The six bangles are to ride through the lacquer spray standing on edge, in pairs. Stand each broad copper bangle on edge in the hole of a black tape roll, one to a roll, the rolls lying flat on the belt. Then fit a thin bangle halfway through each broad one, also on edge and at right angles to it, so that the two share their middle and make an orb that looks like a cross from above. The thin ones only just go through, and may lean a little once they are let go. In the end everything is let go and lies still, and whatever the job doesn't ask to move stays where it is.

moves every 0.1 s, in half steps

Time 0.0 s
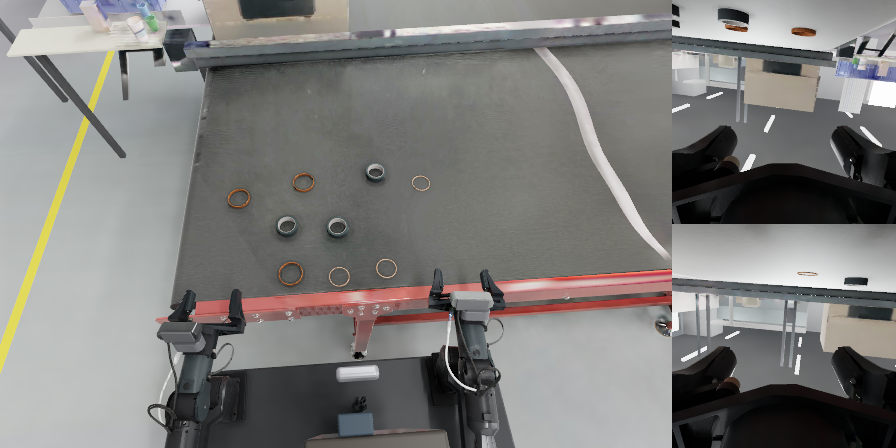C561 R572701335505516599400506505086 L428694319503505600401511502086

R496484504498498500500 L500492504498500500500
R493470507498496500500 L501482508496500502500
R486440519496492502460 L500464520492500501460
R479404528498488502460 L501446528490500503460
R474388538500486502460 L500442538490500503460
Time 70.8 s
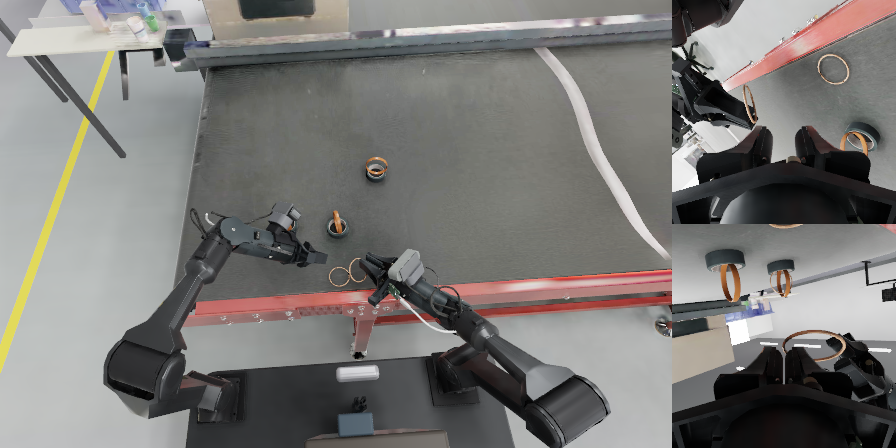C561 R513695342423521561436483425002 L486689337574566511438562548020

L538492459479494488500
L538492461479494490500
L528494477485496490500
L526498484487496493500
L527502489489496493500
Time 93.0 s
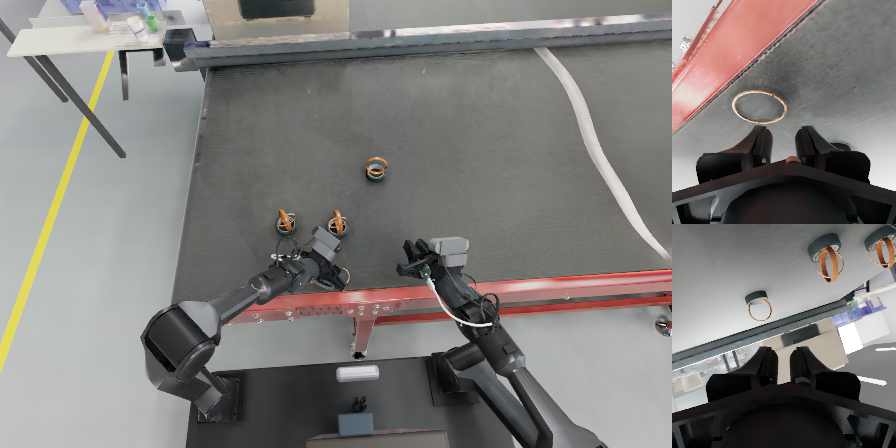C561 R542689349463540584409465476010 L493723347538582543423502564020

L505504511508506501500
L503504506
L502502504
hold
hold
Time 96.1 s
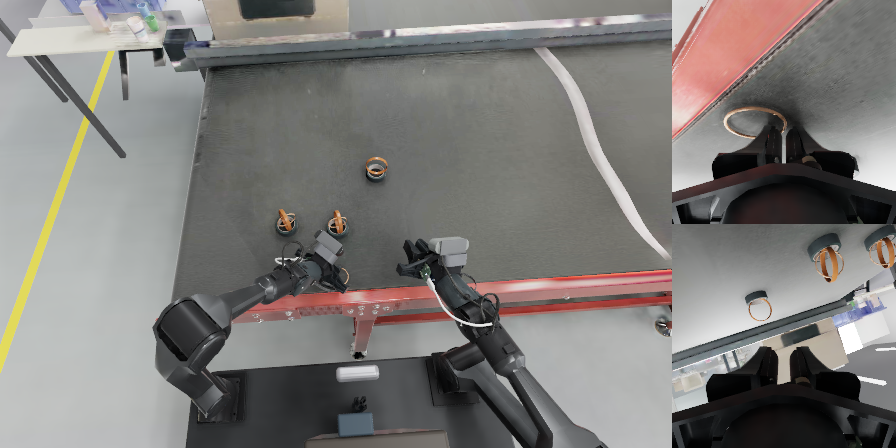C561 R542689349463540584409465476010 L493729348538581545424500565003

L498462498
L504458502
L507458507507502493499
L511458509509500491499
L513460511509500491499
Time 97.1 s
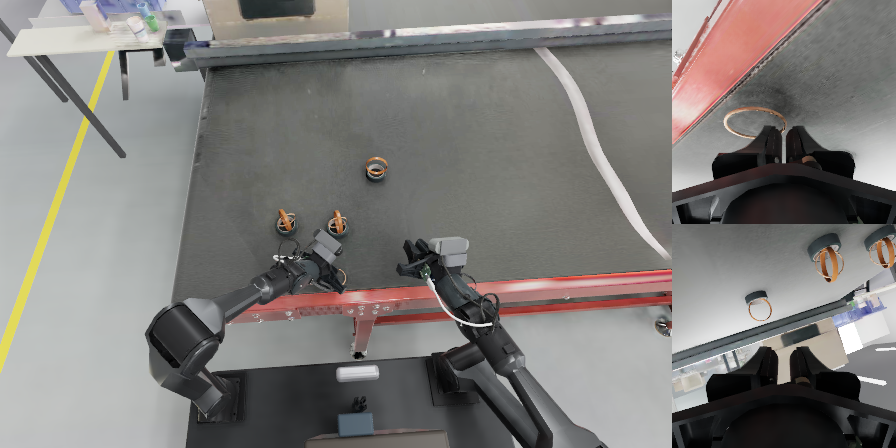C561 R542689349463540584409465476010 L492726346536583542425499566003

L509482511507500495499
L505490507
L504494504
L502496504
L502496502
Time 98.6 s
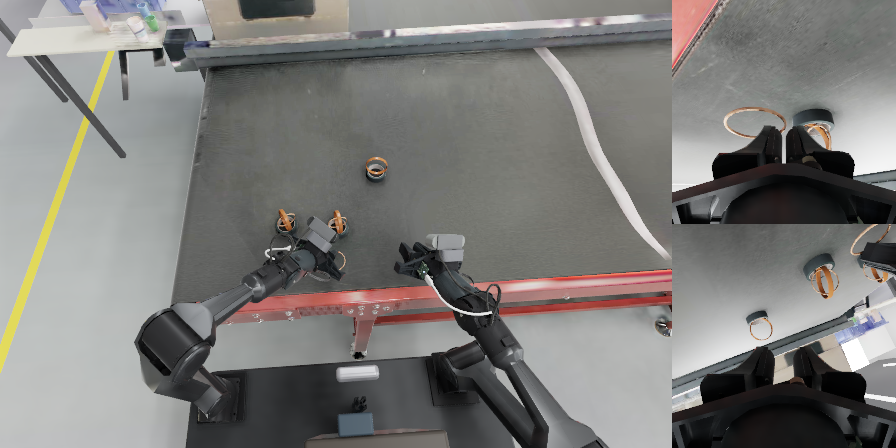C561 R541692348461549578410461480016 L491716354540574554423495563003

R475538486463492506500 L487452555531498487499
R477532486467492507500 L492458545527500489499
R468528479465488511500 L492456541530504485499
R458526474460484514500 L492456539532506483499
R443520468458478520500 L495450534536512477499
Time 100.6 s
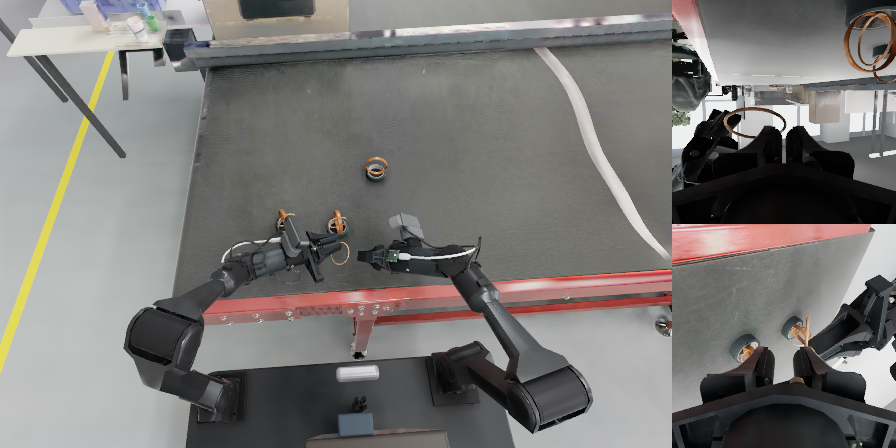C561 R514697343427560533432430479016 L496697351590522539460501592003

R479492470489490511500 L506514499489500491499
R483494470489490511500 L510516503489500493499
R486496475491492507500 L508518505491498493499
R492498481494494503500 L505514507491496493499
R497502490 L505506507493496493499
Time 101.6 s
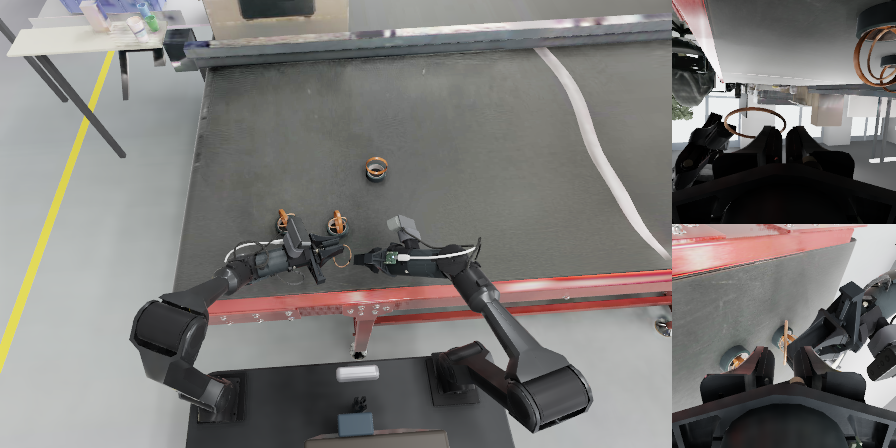C561 R511696340424558528436426480016 L498699351590521537461506592003

hold
hold
hold
L498504498
hold
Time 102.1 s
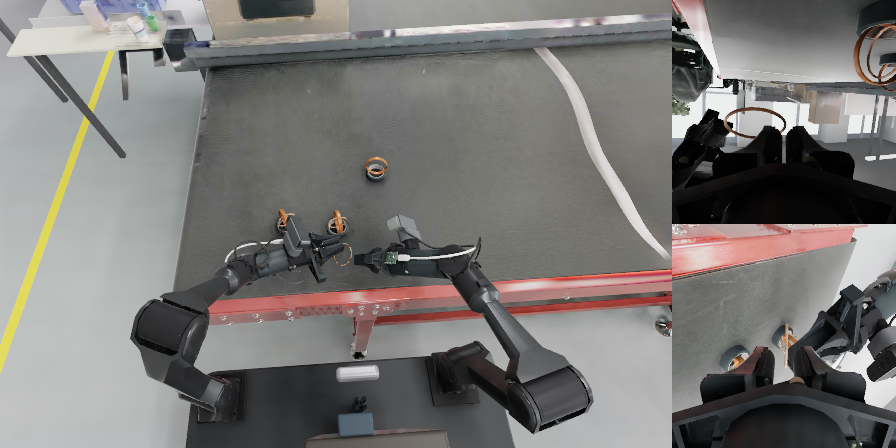C561 R512696340424558528436426480016 L498699351591520538460507592003

hold
hold
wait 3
R488508503498502502500
R478514504496502502500
R467524509494504501500
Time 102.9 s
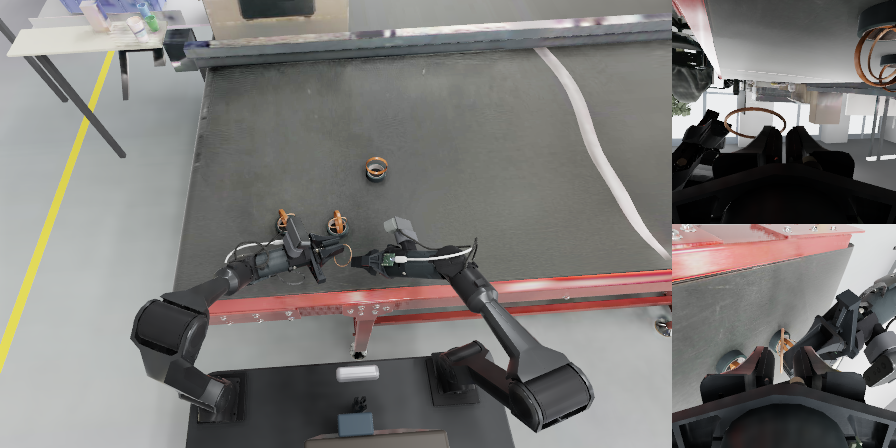C561 R509697339423558526436426479016 L498699351591520537461507592003

R464530519494506503500
R470528519496506502500
R476524518
R483518512
R487514511
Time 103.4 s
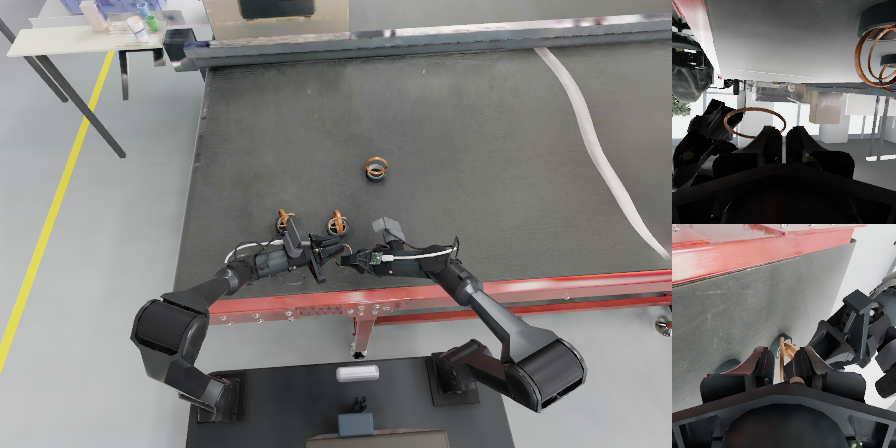C561 R504701341423558527437424483016 L498699351591520537461507592003

R491510507
R495508506
R500504504
R500504502
R500504502
R500504502
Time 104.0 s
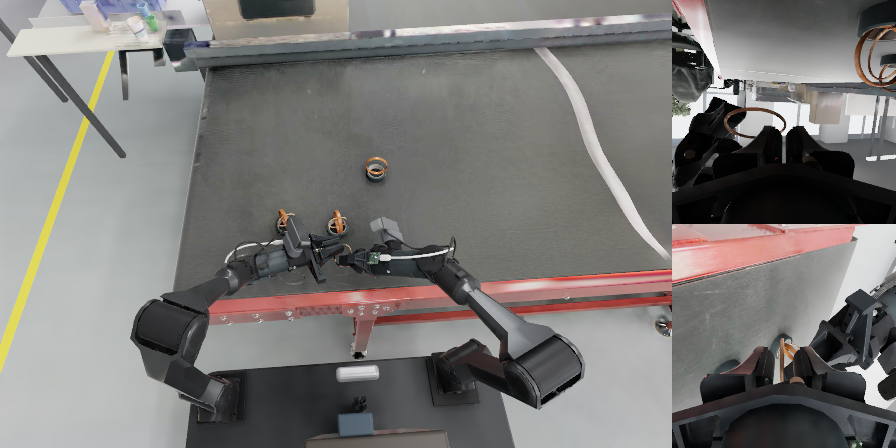C561 R503702342423558527437424483016 L498699351591520537461507592003

R500504502502500500484
R500502502500500500484
hold
hold
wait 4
L500498500500500500514
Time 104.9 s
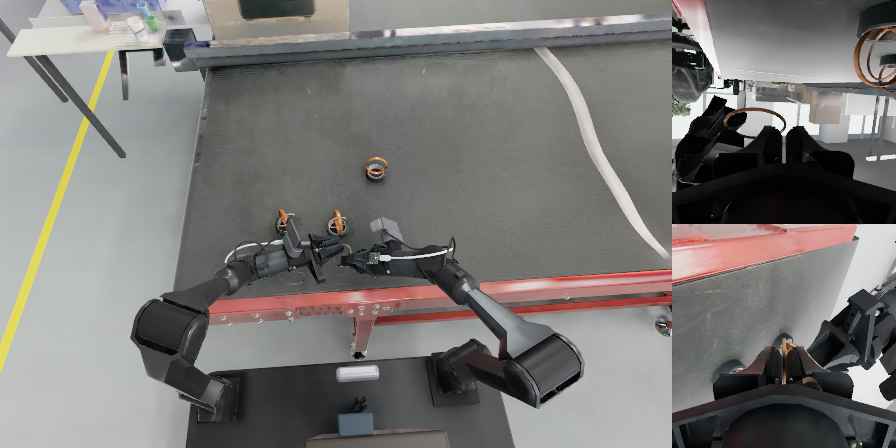C561 R503702342423558527437424483002 L498699351591520537460507592004

L500498500500500500509
hold
hold
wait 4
L496494500
L490490497
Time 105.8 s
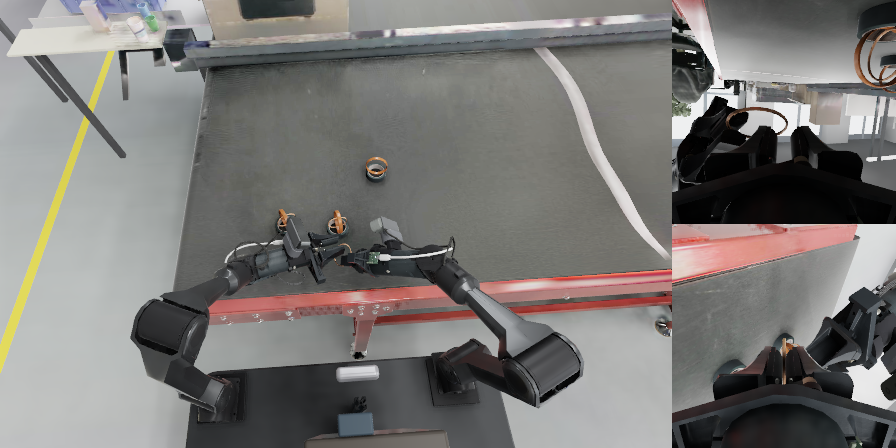C561 R503703342424558527437425483002 L498699351591520537461507592012

L480486494
L471480491
R503504508501500494499 L455468486502498498529
R504508517501500490499 L444456480504496496529
R511518535500502480498 L446442479511494495516
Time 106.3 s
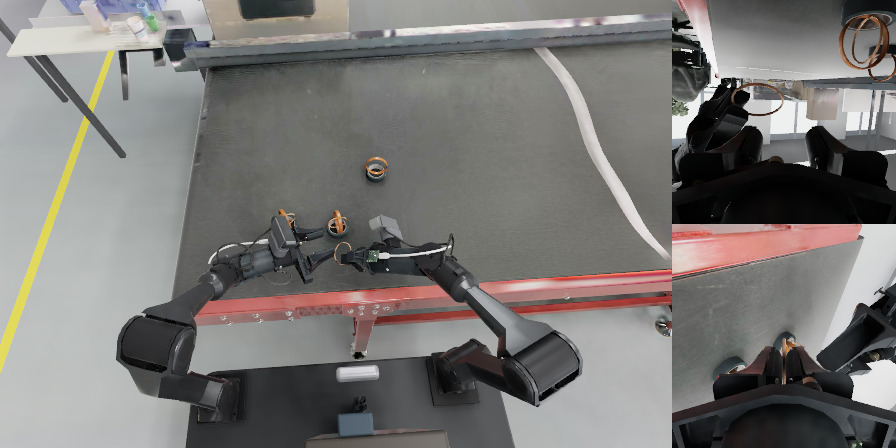C561 R503703344425561528434427482002 L489693350590519540459505591039

R515528550499506472499 L454436479515494495500
R522532564499508466499 L469444485515494495500
R529532577502512462499 L479454488513494495500
R526524565505510470499 L486472495508496497500
R527518569509512473499 L490482499504496496500
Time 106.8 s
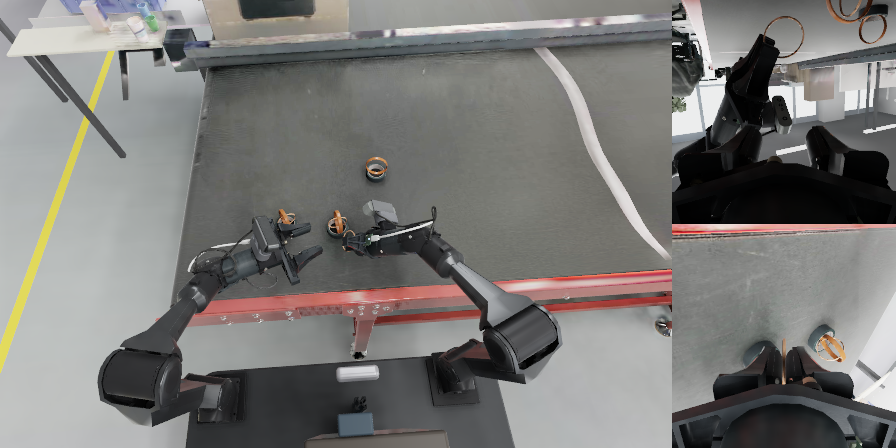C561 R507709355442576529419443485002 L484682347589512543457495590040

R529514577511512471499 L492488501502496498500
R527508575512514475499 L494492503
R530504581516514475499 L496496504
R532500585519514474499 L495502508
R530494585520514476499 L495502508
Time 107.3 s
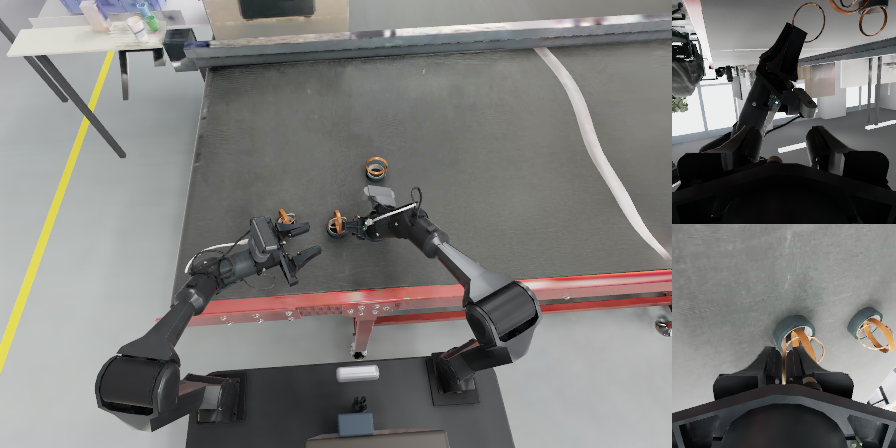C561 R513712369459584535409461489002 L483680346589511543457493590040

R530488587524514476499 L495504510498494498500
R531484591526514476499 L497504510498496498500
R530478587526512478499 L497504508
R529472591530512479499 L497504508
R529468595532512479499 L497504506
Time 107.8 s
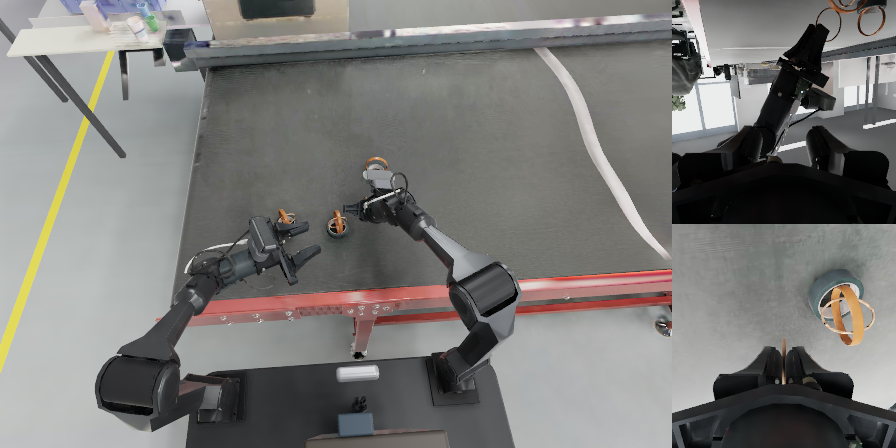C561 R518713383476586545403476495002 L483680346589510544456494590040

R525464591532510481499 L497504506
R525458593534510481499 L500506504
R523452591536510481499 L500506504
R519450576534506485498 L500504502
R518448568531504487498
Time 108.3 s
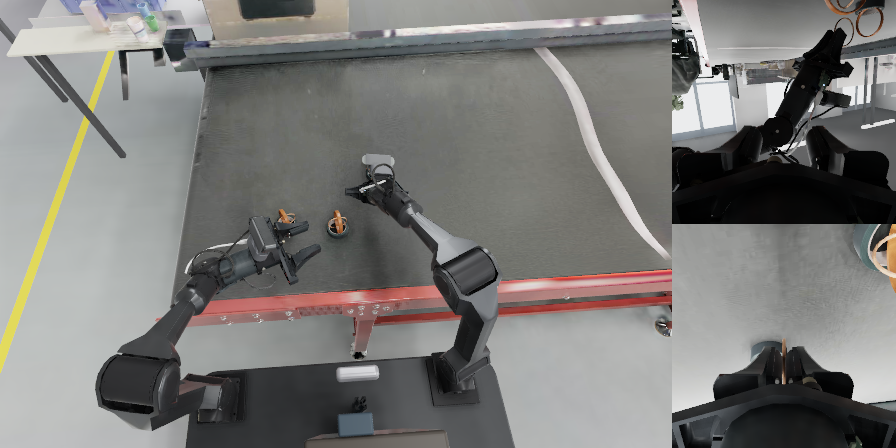C561 R523713400493582557400490502002 L483680347589510545455495589040

R514446562531502489499
R513444557531502491499
R508446543527500493499
R504446539525498494499
R504444537525496494499
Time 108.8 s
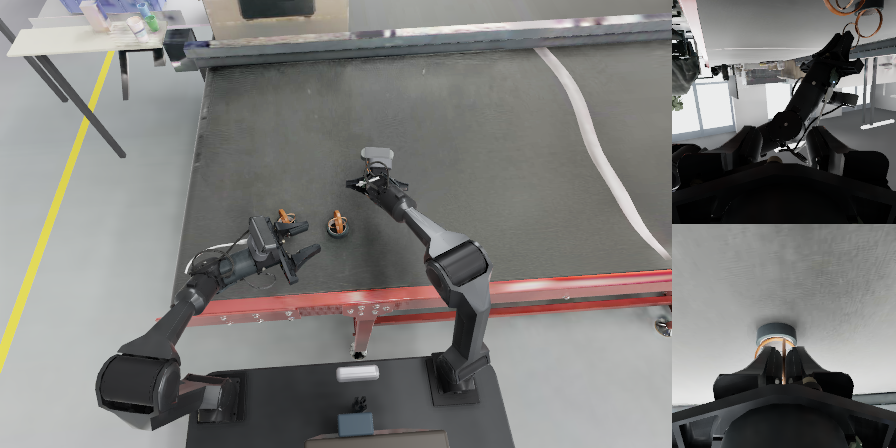C561 R525712407500578563400495506002 L483680347589511545455495589040

R505444535525496494499
R505444533525496494499
R503444530523496494499
R503444530523494494499
R503444530523494494499
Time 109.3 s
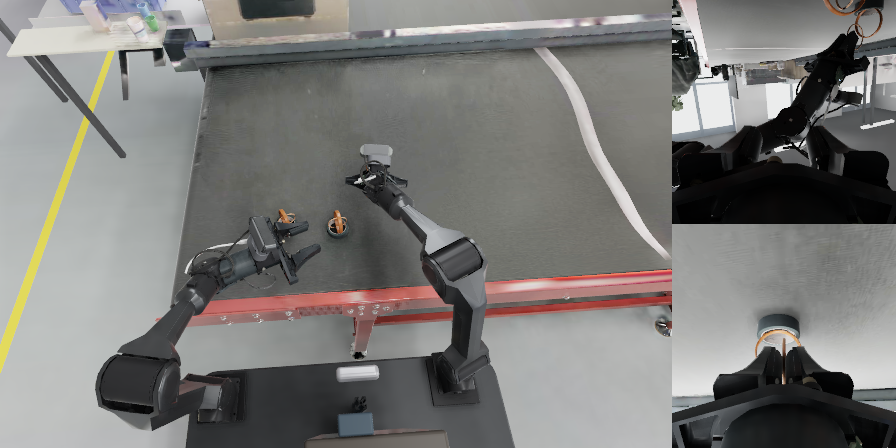C561 R526712411503575566400498507002 L483680347589511545455495589040

R503444526522494496499
R502444522520494496498
R502442520520494498499
R502440518520494498499
R502440516520492498499
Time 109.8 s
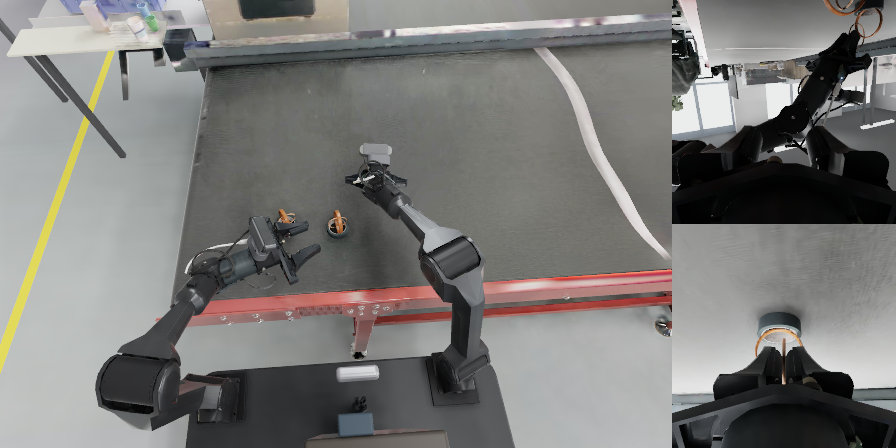C561 R526713412504575566400498508002 L483680347589511545455495589040

R502440516520492498499
R500442516518492498499
R503448512516494498499
R503460508512496499499
R502476504508498499499
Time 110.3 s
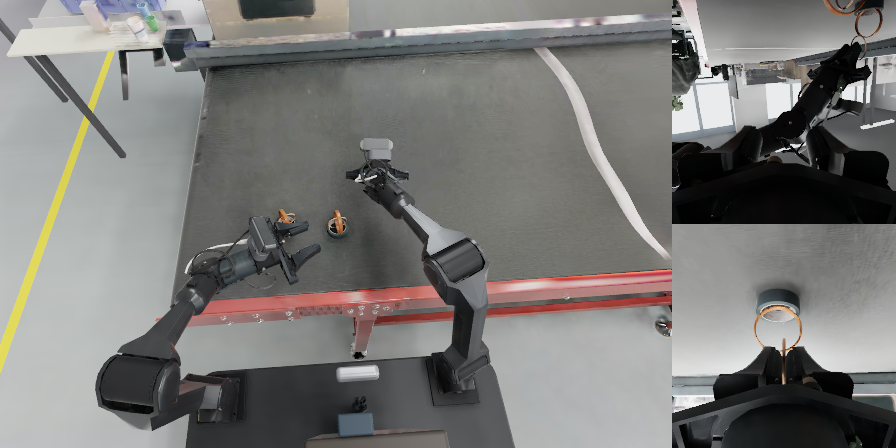C561 R526706414502569572400499504002 L483680347589511545455495589040

R500490502
hold
R500504498
R500504498
R498504498
R498504498
R498504498
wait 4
R502510498494502499498
R504516498490504501499
R506530497484508500499
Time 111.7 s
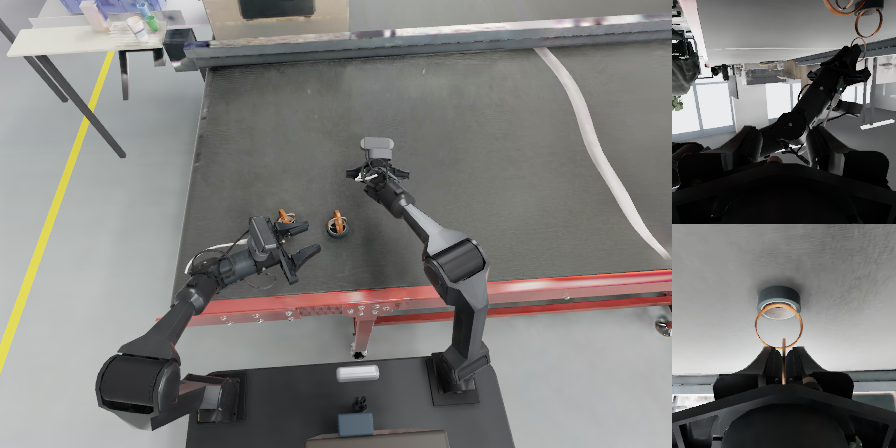C561 R526706414503570571400498506002 L483680347589511545455495589040

R507542495482510500499
R506548497486508501499
R504550500490504499499
R503540506
R505536513
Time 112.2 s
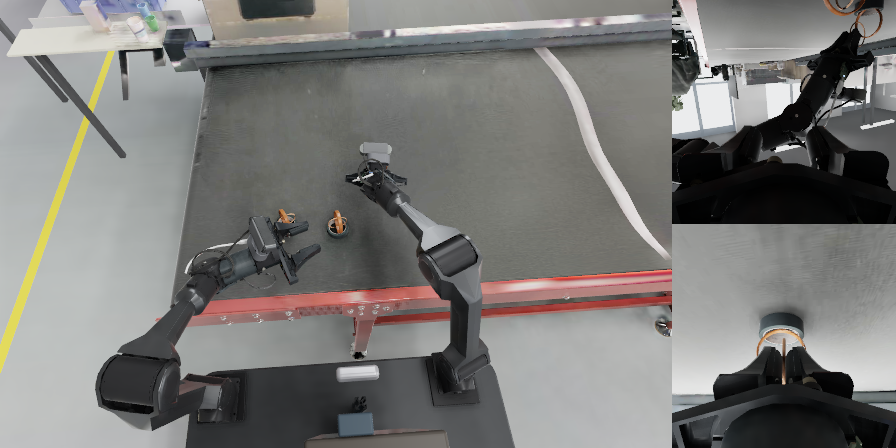C561 R526714414505575566400499509002 L483680347589511545455495589040

R505526515
R506520517
R504514517
R502506516
R501500514
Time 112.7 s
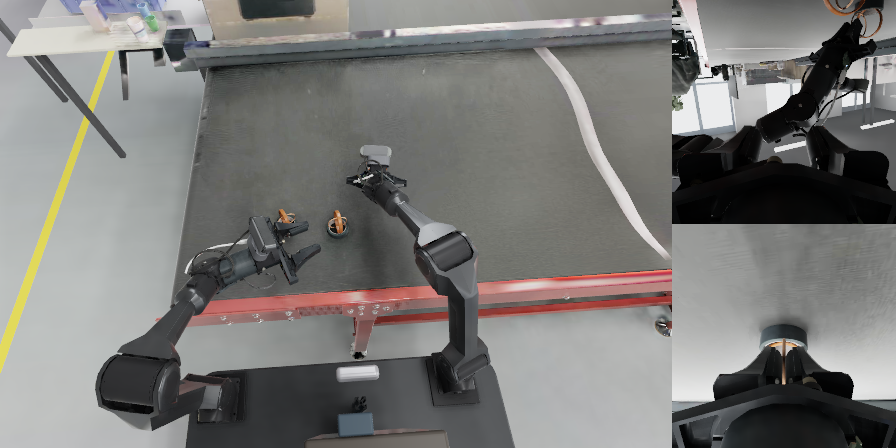C561 R527719415506576564400500509002 L483680347589511545455495589040

R501496512
R501496510
R501496510
R501496510
R501496510
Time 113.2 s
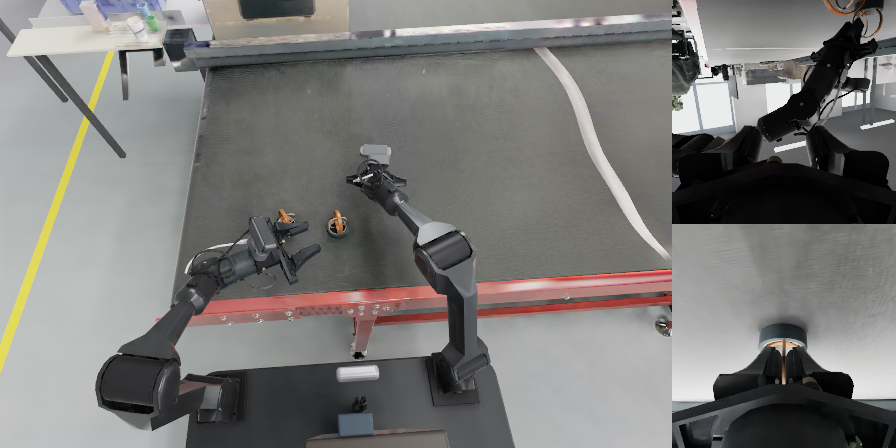C561 R527719416506576565400500509002 L483680347589511545455495589040

R501498508
R501500506
R502500504
R500502502
hold
R500502502
hold
R500502502
R500502502
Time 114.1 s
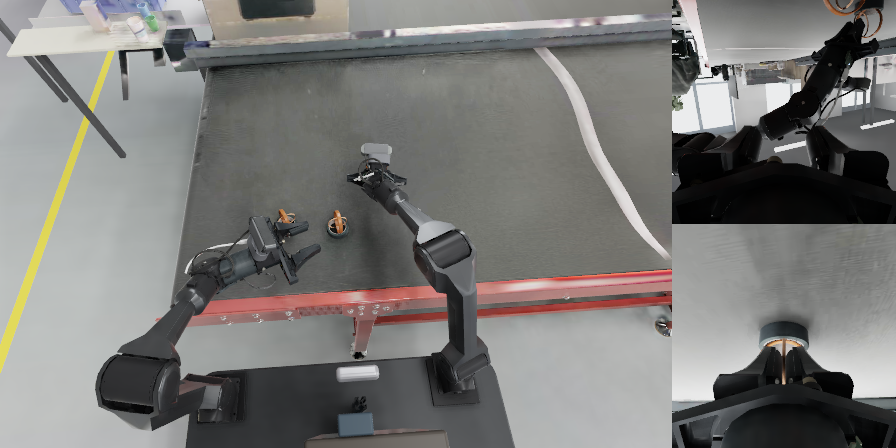C561 R527719417506576565400499509002 L483680347589511545455495589040

R500502502
R500502504
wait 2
R500502502
hold
R500502502
R500506502
R500508504
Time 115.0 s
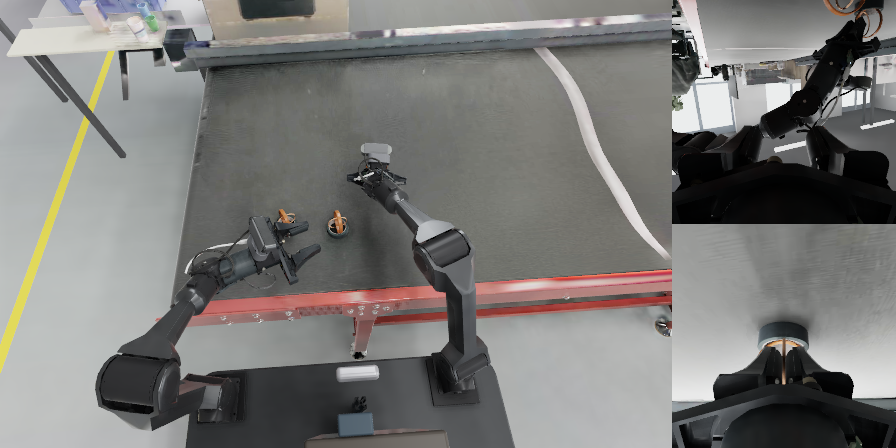C561 R527720418506576565400499509002 L483680347589511545455495589040

R501508506
R501508506
R501510506
R501510506
R501508508
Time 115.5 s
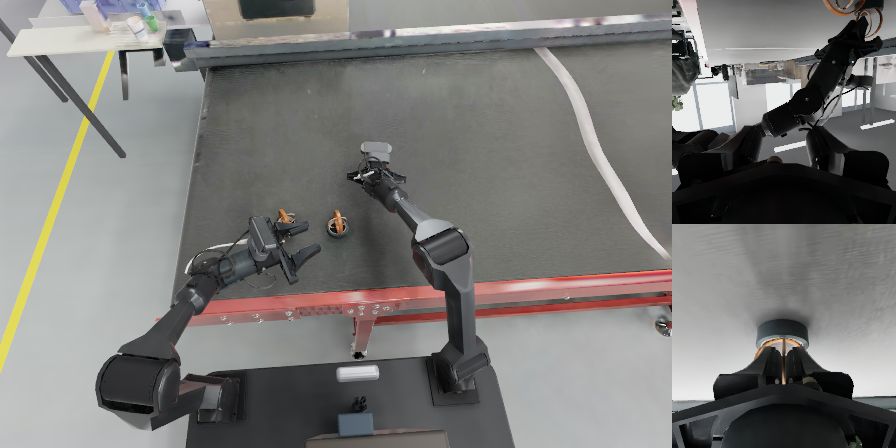C561 R527720420505575566400499509002 L483680347589511545455495589040

R501510508
R501508506
R502506504
R502504502
hold
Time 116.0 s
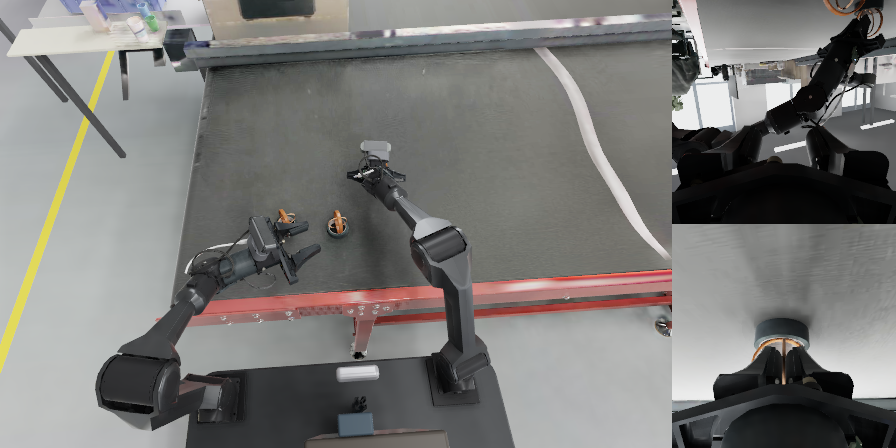C561 R527721422505575566400499508002 L483680347589511545455495589040

R502502498496502502498
R502502498494502501499
R504502498494502501499
R504502498494502501498
R504500498494502499499
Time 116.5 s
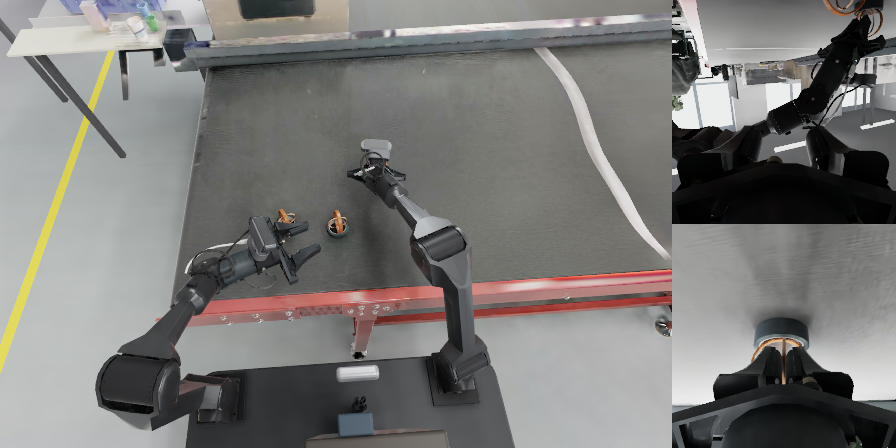C561 R527721422505577564400499509002 L483680347589511545455495589040

R502500500494502499498
R502502500494500499498
R502502500494500501498
R502500500494500501499
R502502500494500501498
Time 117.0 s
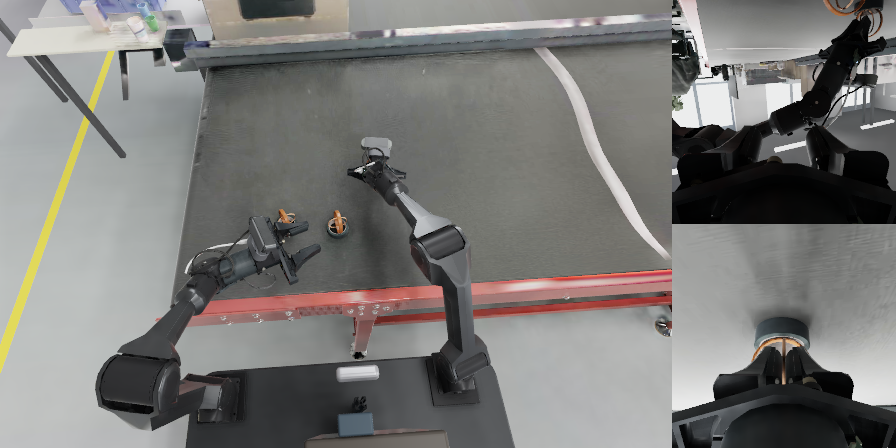C561 R528721422505579561400499509002 L483680347589511545455495589040

R500502500494500499498
R500502500494500499498
R500500500494500499498
R500500500494500501498
R500500502494500501499
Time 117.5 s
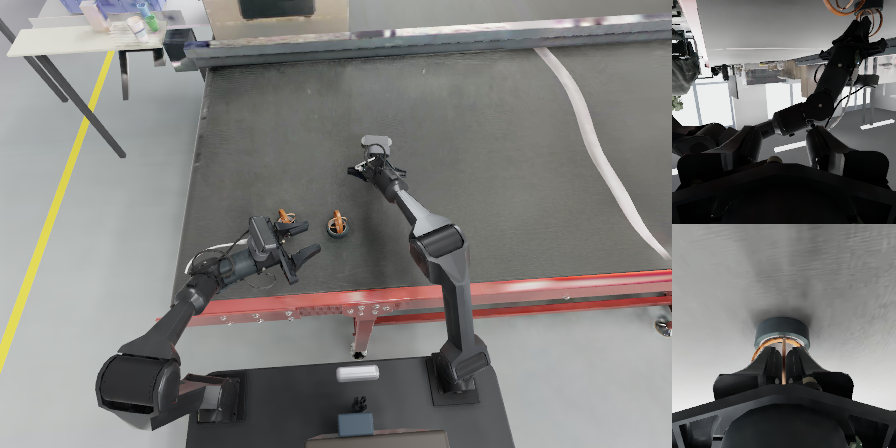C561 R528721423505581558400499509002 L483680347589511545455495589040

hold
R500500502494500499499
hold
R502500500494500499498
R500500500
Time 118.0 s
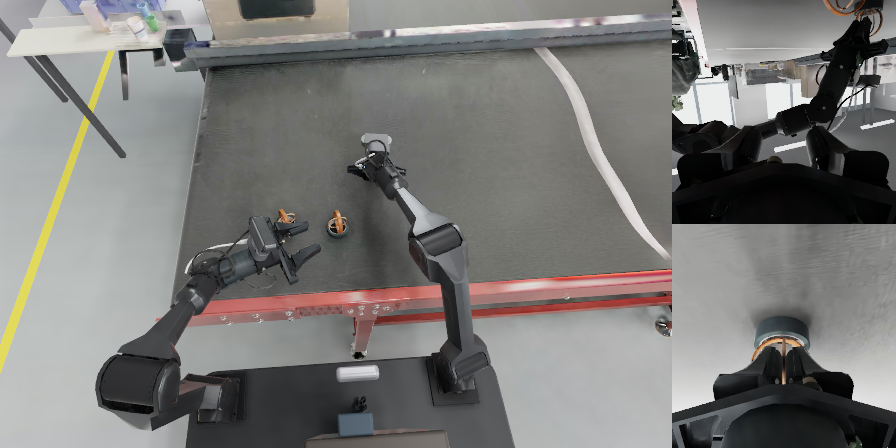C561 R528721423505583556400499509002 L483680347589511545455495589040

R500500502494500501498
R500500502494500501499
hold
R500500500496500502498
hold
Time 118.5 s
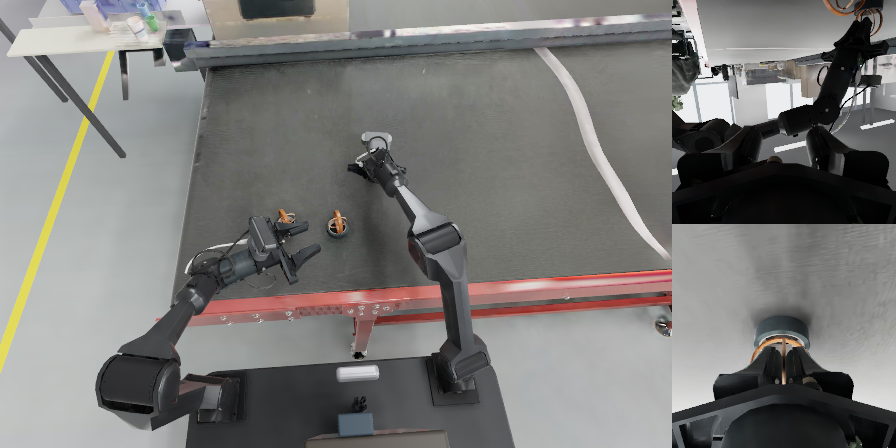C561 R528721423504584553400499509002 L483680347589511545455495589040

R500500500496500500498
R500500500
R500500500496500500499
R500500500
R502498502496500502498
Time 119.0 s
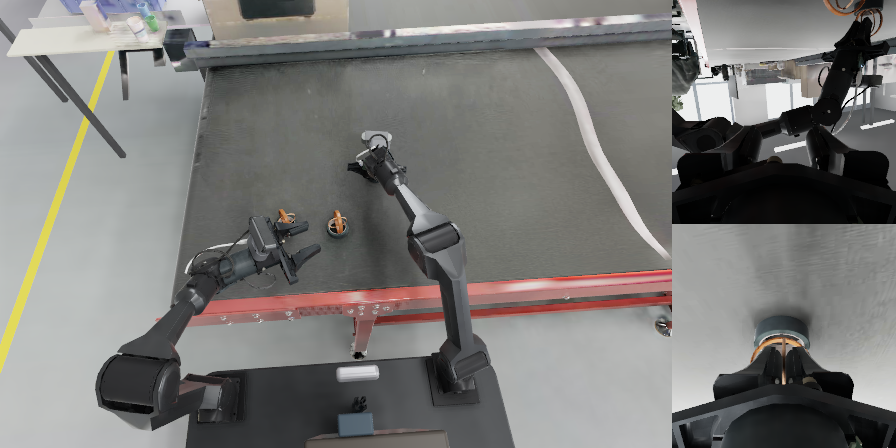C561 R528721423504586552400499509002 L483680347589511545455495589040

R500498500
R500500500
hold
hold
R498500500
R496498500502500500498
